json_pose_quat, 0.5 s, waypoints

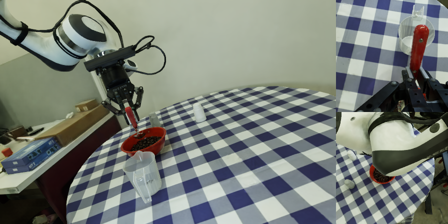R 524 33 156, -39 -40 -83, -71 70 -1, 14. Camera 127 -376 326, 77 56 -31, 47 -83 -31
{"arm": {"position": [0.524, 0.033, 0.156], "rotation": [0.269, 0.369, -0.882, 0.115], "gripper": 0.014}}

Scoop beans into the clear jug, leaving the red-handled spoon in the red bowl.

{"arm": {"position": [0.522, 0.034, 0.154], "rotation": [0.268, 0.372, -0.882, 0.114], "gripper": 0.000}}
